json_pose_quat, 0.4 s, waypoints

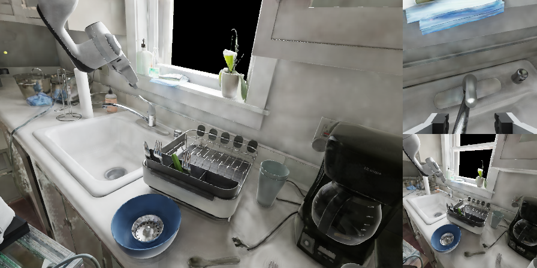R 657 75 252, 46 -27 -85, -50 -87 0, 42. Camera -109 -601 483, 85 32 -42, 40 -91 11
{"arm": {"position": [0.657, 0.075, 0.252], "rotation": [0.073, 0.929, -0.247, 0.266], "gripper": 0.042}}

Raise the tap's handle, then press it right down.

{"arm": {"position": [0.651, 0.077, 0.267], "rotation": [0.073, 0.930, -0.246, 0.264]}}
